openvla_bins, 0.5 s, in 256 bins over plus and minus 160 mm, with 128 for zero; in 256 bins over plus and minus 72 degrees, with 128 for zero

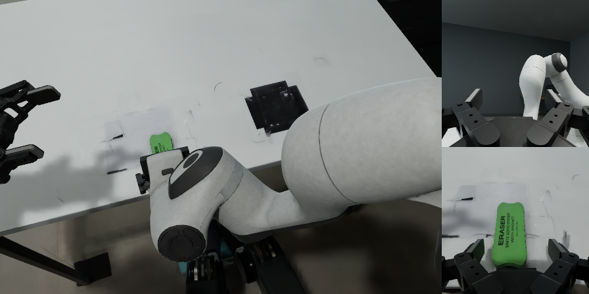R -117 40 820, -18 -30 93, 97 -23 12, 85. L -221 -33 450, 95 -20 -25, 3 83 -55, 85. Camera 769, 0 -51 -86

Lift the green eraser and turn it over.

127 128 133 129 128 127 203 128 128 127 128 128 128 255
